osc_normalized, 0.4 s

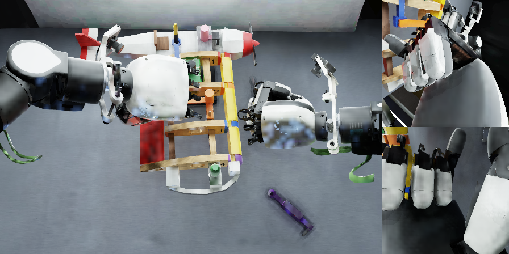R 563 -94 47, 49 16 -86, 22 -97 -6, 31, tips 38 100 70, 40 44 76, 25 72 4, 40 72 -9, 54 69 -26. L 497 107 118, -24 -5 -97, 6 -100 3, 13, tips 31 -88 67, 31 -50 67, 17 -69 6, 31 -69 -8, 46 -70 -20. Camera 169 52 745, 44 0 -90, 0 -100 0

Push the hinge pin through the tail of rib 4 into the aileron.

[0.018, 0.010, -0.149, 0.000, 0.000, 0.000, 0.44, 0.000, 0.000, 0.000, 0.000, 0.000, 0.000, 0.000, 0.000, 0.000, 0.000, 0.000, 0.000, 0.000, 0.000, 0.000, 0.000, 0.000, 0.000, 0.000, 0.000, 0.000, 1.00, 0.000, 0.000, 0.000, 0.000, 0.000, 0.000, 0.000, 0.000, 0.000, 0.000, 0.000, 0.000, 0.000, 0.000, 0.000]
